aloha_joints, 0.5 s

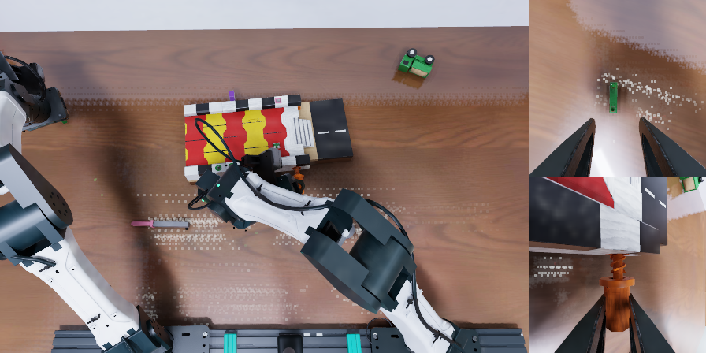R joints 56 132 94 -69 47 47, 315 -22 43, 48 -59 -65, 6 -71 70, 20. L joints 30 135 108 -35 5 10, 492 531 66, 47 18 -87, 34 -94 -1, 41. Camera 54 30 794, 35 2 -93, 0 -100 -2
[0.515, 2.350, 1.885, -0.618, 0.091, 0.170, 0.45, 0.970, 2.305, 1.641, -1.209, 0.819, 0.815, 0.21]

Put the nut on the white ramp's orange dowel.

[0.516, 2.350, 1.885, -0.618, 0.091, 0.170, 0.46, 0.956, 2.318, 1.669, -1.199, 0.839, 0.789, 0.00]
